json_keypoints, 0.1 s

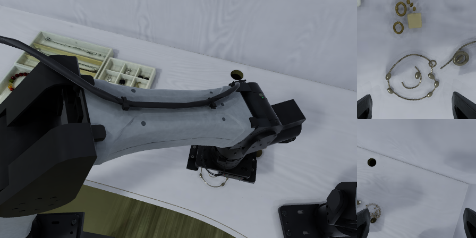R 276 -358 306, 46 -2 -89, 1 -100 2, 98. L 114 -81 39, -1 1 -100, -26 -97 -1, 84. Camera -34 27 567, 46 -5 -89, -4 -100 3
{"right": {"points": [220.8, -356.6, 412.5, 275.4, -299.3, 304.7, 276.0, -417.5, 307.0]}, "left": {"points": [114.9, -82.2, 158.9, 100.2, -131.3, 38.6, 126.9, -30.6, 39.3]}}

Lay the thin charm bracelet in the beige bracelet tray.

{"left": {"points": [114.4, -82.3, 155.1, 100.4, -131.9, 34.9, 127.1, -31.6, 35.2]}}
